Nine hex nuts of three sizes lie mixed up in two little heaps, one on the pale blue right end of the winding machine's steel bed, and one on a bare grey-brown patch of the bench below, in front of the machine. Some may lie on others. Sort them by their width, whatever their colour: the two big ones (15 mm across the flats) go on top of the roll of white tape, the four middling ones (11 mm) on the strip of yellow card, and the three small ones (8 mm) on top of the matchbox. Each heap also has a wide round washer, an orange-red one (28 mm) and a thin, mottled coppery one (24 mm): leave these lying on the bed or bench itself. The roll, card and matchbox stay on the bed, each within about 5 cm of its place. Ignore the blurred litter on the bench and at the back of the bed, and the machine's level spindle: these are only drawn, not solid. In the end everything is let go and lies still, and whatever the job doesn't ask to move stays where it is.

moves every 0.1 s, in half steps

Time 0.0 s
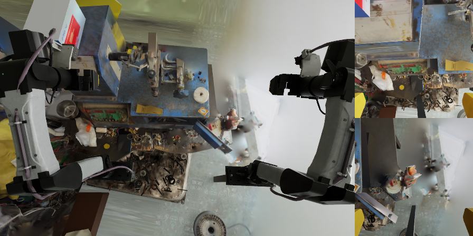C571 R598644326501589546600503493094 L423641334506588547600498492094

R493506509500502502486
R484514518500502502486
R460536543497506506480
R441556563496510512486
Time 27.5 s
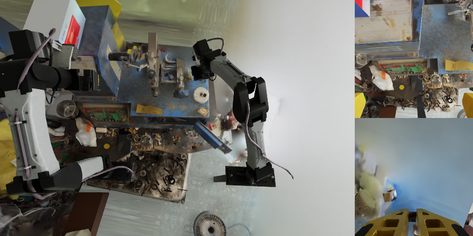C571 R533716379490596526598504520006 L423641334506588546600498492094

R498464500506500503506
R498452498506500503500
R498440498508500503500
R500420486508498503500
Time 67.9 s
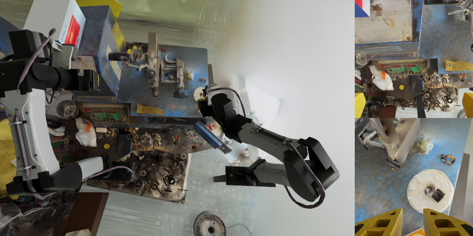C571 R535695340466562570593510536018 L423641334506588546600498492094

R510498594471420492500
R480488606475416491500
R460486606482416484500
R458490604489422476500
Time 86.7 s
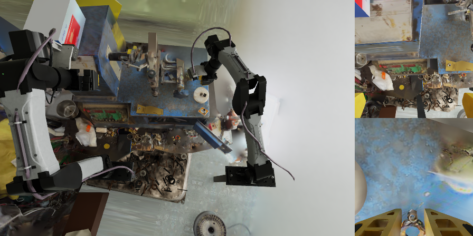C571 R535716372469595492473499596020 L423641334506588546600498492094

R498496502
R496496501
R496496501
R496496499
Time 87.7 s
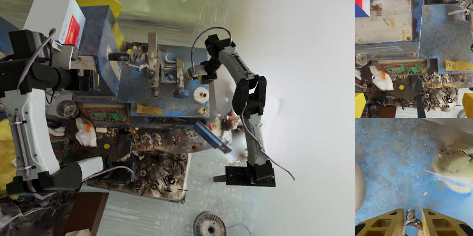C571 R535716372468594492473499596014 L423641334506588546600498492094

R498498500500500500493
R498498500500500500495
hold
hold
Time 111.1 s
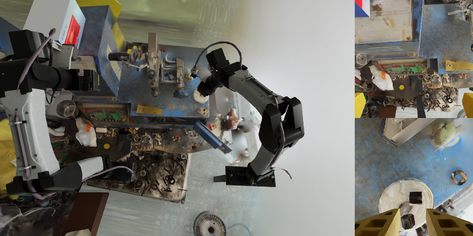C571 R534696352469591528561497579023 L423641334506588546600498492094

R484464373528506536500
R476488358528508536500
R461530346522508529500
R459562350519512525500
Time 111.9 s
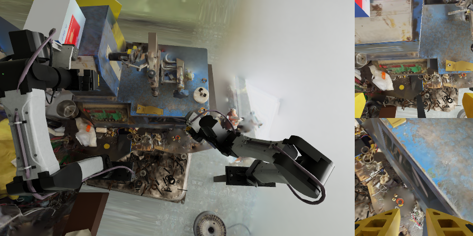C571 R517713312448569551562490578023 L423641334506588546600498492094

R491660446493534479500
R493658463491536479500
R487652488484538480500
R466636512482540486500
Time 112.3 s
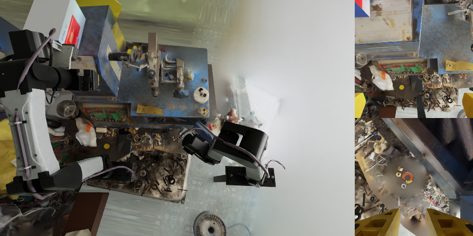C571 R515744304467582547569486571023 L423641334506588546600498492094

R458628529477538493500
R460630529472536494500
R473610523474528497500
R481588520478524499500
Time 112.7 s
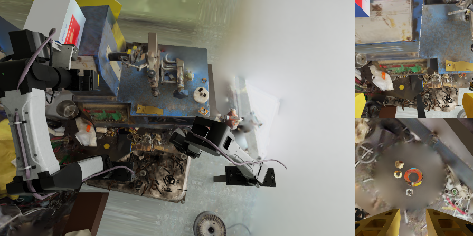C571 R509766307481590538577490563023 L423641334506588546600498492094

R486556514486518502500
R489540509491512505500
R494526503496508503500
R500520502498506502500
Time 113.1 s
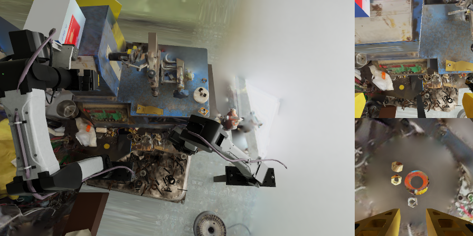C571 R508774308482592534580494560023 L423641334506588546600498492094

R498512504500506502500
R498508504502506502500
R498502504501506504500
R499500504502506502500
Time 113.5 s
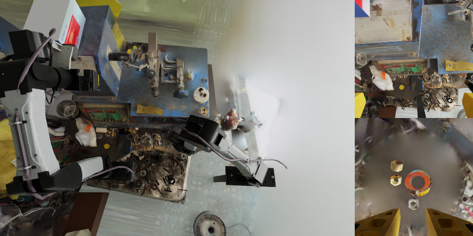C571 R508776308482593533580494559023 L423641334506588546600498492094

R499498504
R499498504
R499498504
R501498504
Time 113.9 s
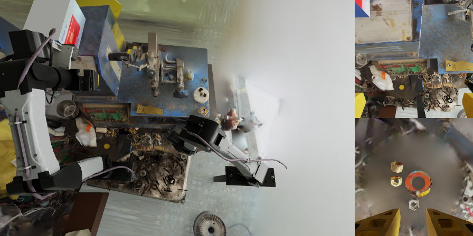C571 R507775308482593533581495558023 L423641334506588546600498492094

R501498504
R501498504
hold
hold
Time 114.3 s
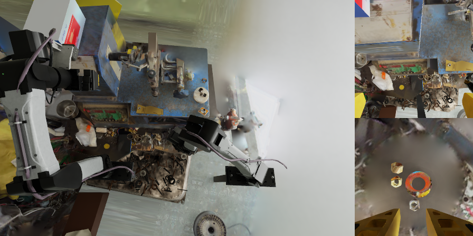C571 R507775309482592534582495557023 L423641334506588546600498492094

hold
R502510502504500502500
R502522502503500506500
R508528499501500504500
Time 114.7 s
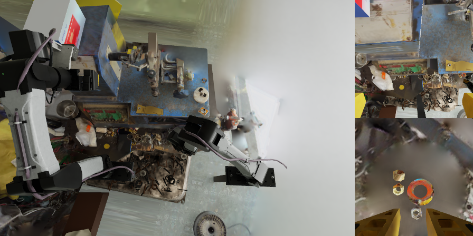C571 R506777310479591536582496557023 L423641334506588546600498492094

R513528496500500502500
R507518495
R502514496500498502500
R502510496
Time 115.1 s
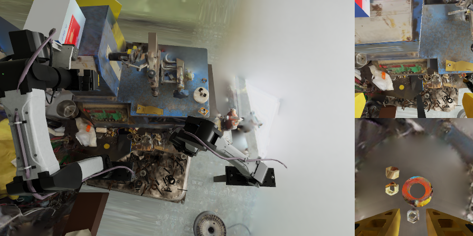C571 R507780310477590537583497556023 L423641334506588546600498492094

R502508496
R502506496500498502500
R501506496
R503506494
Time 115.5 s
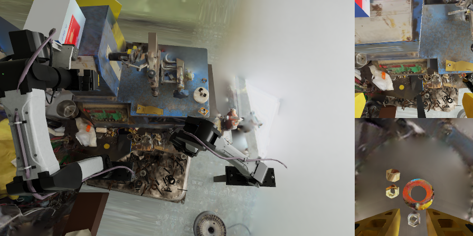C571 R507780310476589538583498556023 L423641334506588546600498492094

R507506493
R505504495
R505504495
R505504495
R505502495
R503502494
R503502494
R503502494
R503502494
R502502496
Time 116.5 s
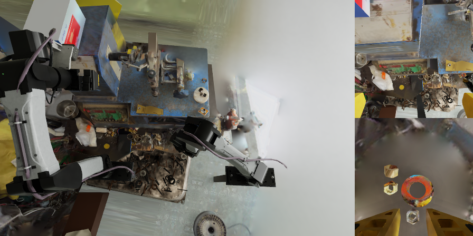C571 R507781310476590538582498556023 L423641334506588546600498492094

hold
hold
hold
R500500500500500500495
R500500500500500500495
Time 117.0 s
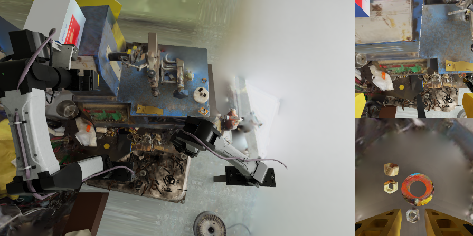C571 R507781309476590537582498557020 L423641334506588546600498492094

R500500500500500500491
R500500500500500500491
R500500500500500500493
hold
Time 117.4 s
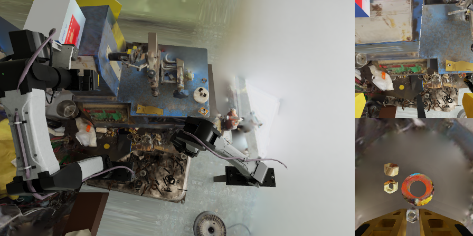C571 R507781309476590537582498557010 L423641334506588546600498492094

hold
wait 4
R494492503502500502495
R487486508501500504495
R480472512503500506495
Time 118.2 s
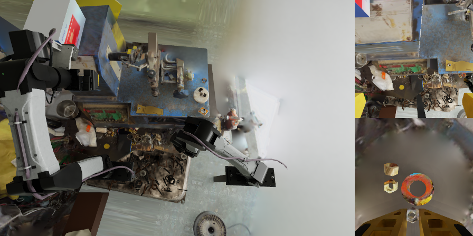C571 R508781309476590537582498557009 L423641334506588546600498492094

R472460517505500509506
R472430515505500509500
R472400517505500509500
R450364510517498510500
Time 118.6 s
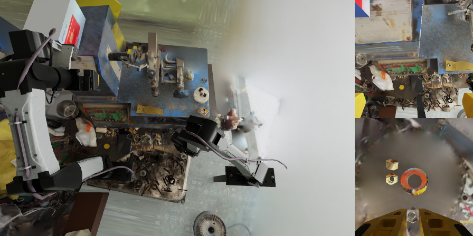C571 R508774309477590536582498557010 L423641334506588546600498492094

R432344499527496510500
R417332489535494507500
R404324480540494505500
R400318497533500506500
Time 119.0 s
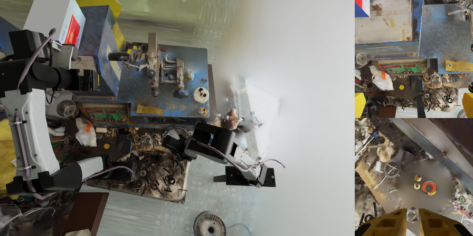C571 R499753304477587544577488563010 L423641334506588546600498492094

R393310517529506508500
R379302545522512515500
R374298556516512520500
R377308575503510521500
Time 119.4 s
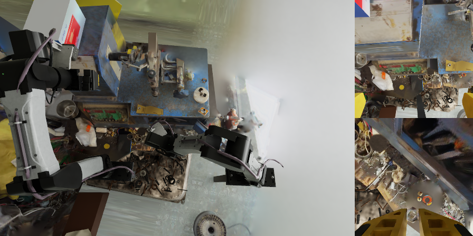C571 R485729308482586548577482562010 L423641334506588546600498492094

R384318588495508522500
R393344609487504523500
R404380621481498520500
R429452598478492511500
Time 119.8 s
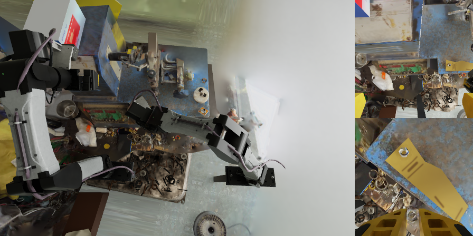C571 R469706327477587543581492559010 L423641334506588546600498492094

R447500570479488507500
R461522533485488506500
R468522514491488507500
R475508505497492508500
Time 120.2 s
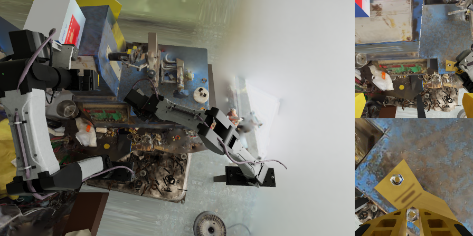C571 R466713333476591534578497562010 L423641334506588546600498492094

R475496507501494508500
R481490510501498508500
R485490508501500506500
R487488508501500506500
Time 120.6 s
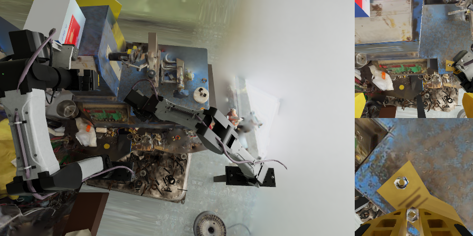C571 R465715333475591533577499563010 L423641334506588546600498492094

R487484508503500506500
R487482508503500504500
R489484509
R491484509
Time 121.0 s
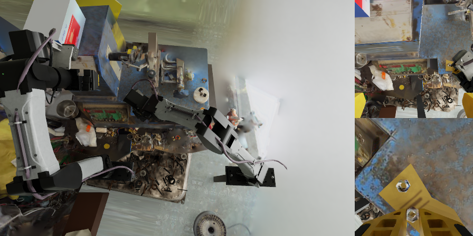C571 R464714333474591533577499563010 L423641334506588546600498492094

R493486507
R496490503
R498492504
R498494502
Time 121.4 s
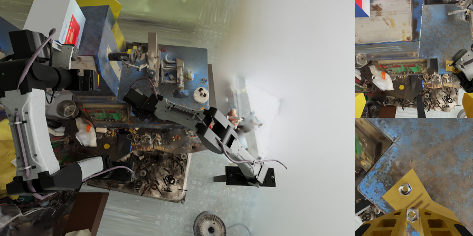C571 R463713334473590534577500563010 L423641334506588546600498492094

hold
hold
hold
hold
R502506500500500500490
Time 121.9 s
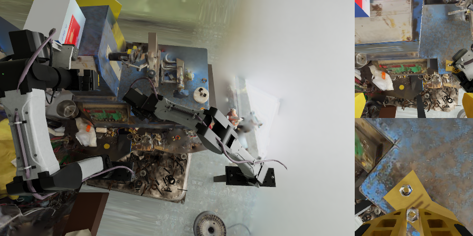C571 R463712334473590534577500563009 L423641334506588546600498492094

R502510500
R502512500
R502516500
R504516499
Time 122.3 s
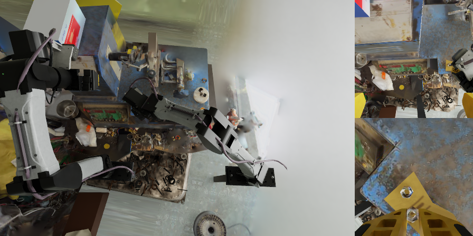C571 R463712334472590534577500563009 L423641334506588546600498492094

R504516497
R506514497499500496514
R506514497498500498508
R504514499498500498506
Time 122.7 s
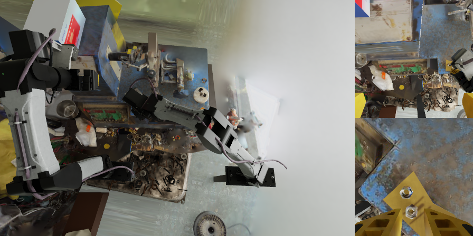C571 R463713334472590534577500563018 L423641334506588546600498492094

R504510499
R504510499
R504508499
R504506499
R504506497
R504506497
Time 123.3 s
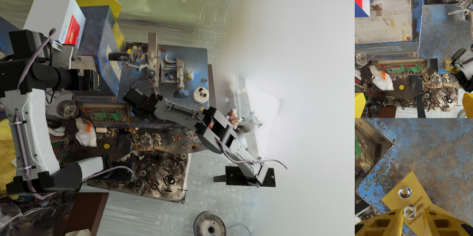C571 R463714334473590534577500563018 L423641334506588546600498492094

R502496498
R498482500502500502500
R498464500503500504500
R498446500503500506500
R505424491507506507500
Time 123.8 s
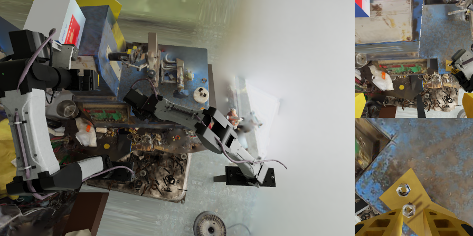C571 R464714334474591533577499563018 L423641334506588546600498492094

R510402483511512509500
R525400461521530511500
R537404444528546514500
R548454425532558514507
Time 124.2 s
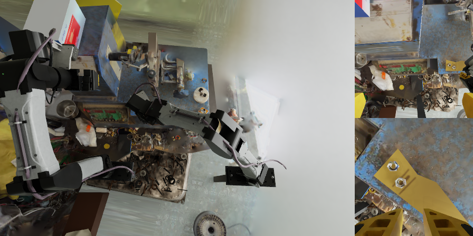C571 R470709328478588542585495553019 L423641334506588546600498492094

R556500423535566513507
R572554439533570510500
R576584455535572511500
R572596473535566511500
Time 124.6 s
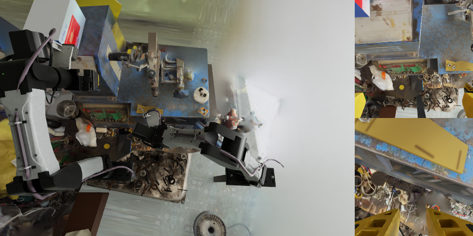C571 R481722316492581559596491526024 L423641334506588546600498492094

R567616478533562508500
R569640481528556504500
R565644484528552504500
R554638489528546506500
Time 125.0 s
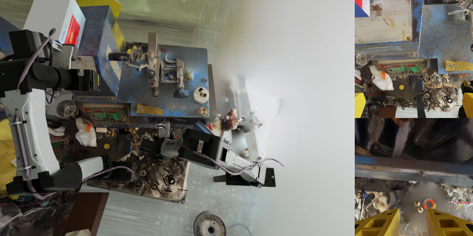C571 R494749313512574566599485499024 L423641334506588546600498492094

R545632492527542508500
R518604498527534512500
R498578502524526515500
R481544504522518517500
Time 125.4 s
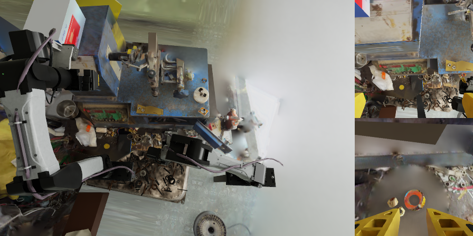C571 R503771311524569568597483482024 L423641334506588546600498492094

R477526505518512514500
R473510505517506512500
R473502503513502510500
R476496501513500510500
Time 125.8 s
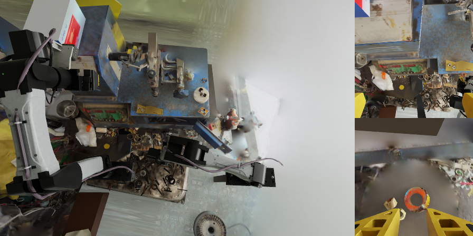C571 R503776312525568569597486478024 L423641334506588546600498492094

R476494501511500507500
R476490501511500505500
R476490501509500505500
R476486501509500505500
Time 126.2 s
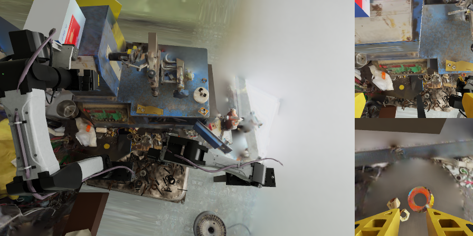C571 R502777312525568569597488477024 L423641334506588546600498492094

R478486499509500505500
R480486499509500505500
R482486500509498505500
R484488500508498503500
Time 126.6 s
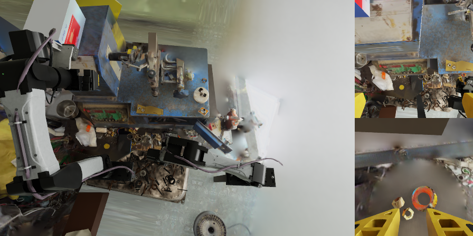C571 R501776312524567571597489477024 L423641334506588546600498492094

R490490501506500503500
R492494503
R496496501
hold
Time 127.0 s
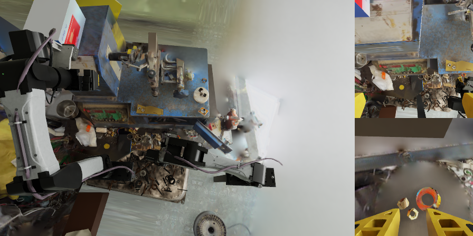C571 R500775312523565572597491477024 L423641334506588546600498492094

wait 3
R500510498
R502522500498498502500
R506528501
R510530499498498502500
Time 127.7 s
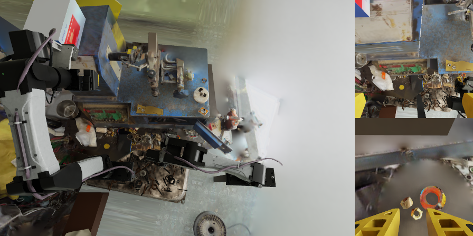C571 R499777312521565573597494477024 L423641334506588546600498492094

R510526499
R510520499
R512518498
R510516499
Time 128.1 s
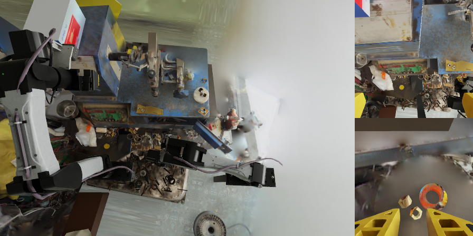C571 R499779312521565573597495477024 L423641334506588546600498492094

R508514499
R506512501
R506510501
R506510501
R506510501
